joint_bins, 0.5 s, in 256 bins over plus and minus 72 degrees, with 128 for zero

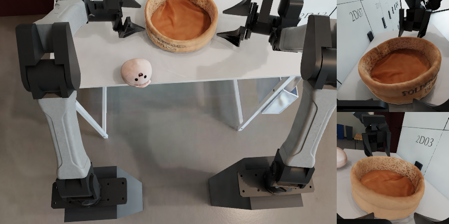R joints -9 130 68 34 -76 -38, 487 -164 41, 35 93 -11, 92 -33 19, 74. L joints -1 136 99 -21 69 69, 518 99 50, 18 -94 -30, -97 -12 -21, 73. Camera -35 38 789, 31 -1 -95, -6 -100 0

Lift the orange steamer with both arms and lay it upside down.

133 128 128 130 125 131 254 123 127 125 135 133 123 253
